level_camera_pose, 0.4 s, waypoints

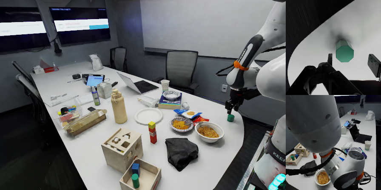R 535 538 765, 0 100 1, -91 0 -42, 64. Camera 615, -4 43 90, 100 10 0
R634634441500600501409500458064

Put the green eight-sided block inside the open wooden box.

R634636443499600500410500456063
